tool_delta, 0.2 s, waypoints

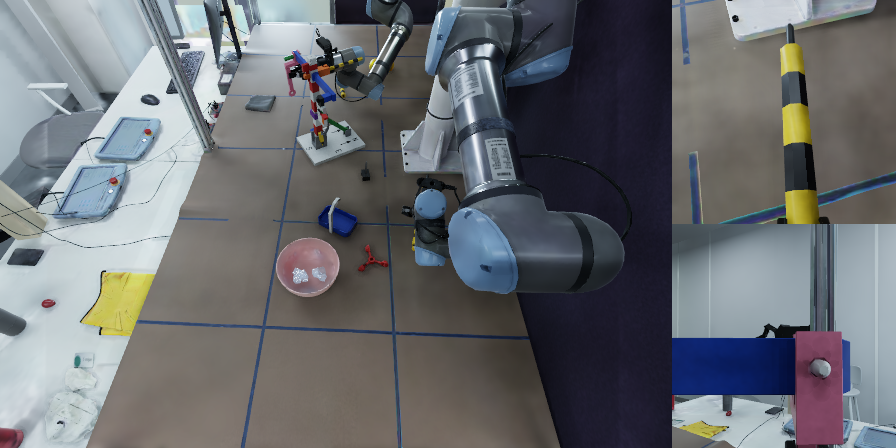R -191 735 1257, -89 -1 -45, -45 -1 89, 18. L 276 920 680, 15 85 50, 96 0 -28, 22. Camera 1016, -1 82 58, 100 2 0

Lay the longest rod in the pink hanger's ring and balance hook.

R500500500500500500501 L535428491510517481478
